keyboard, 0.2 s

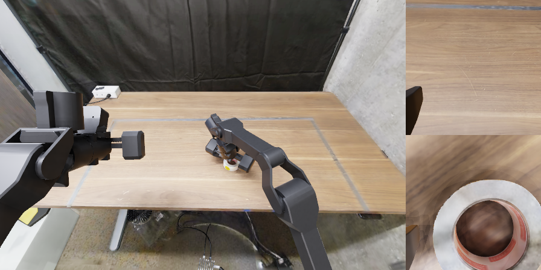R 106 616 440, 22 95 23, 80 -5 -59, 86. L -227 351 316, 2 65 76, 100 -2 -1, 85. Camera 641, -1 72 69, 100 2 0

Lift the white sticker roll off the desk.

R> d1 f7 x16 L> d8 f6 s2 i1 e1
